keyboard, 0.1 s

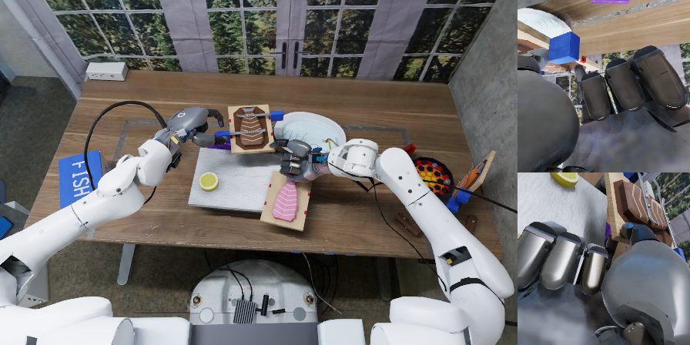R 47 789 544, -93 2 36, 2 -99 12, 8, tips -49 -152 232, -50 -168 231, -25 -143 134, -4 -144 128, 9 -151 122. L -96 758 570, 46 87 20, -26 -8 96, 36, tips -84 136 223, -82 179 223, -40 140 131, -21 144 128, -4 149 121. Camera 986, 1 86 50, 100 -1 0

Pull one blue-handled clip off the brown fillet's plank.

R> x8 L> d1 f3 w1 z2
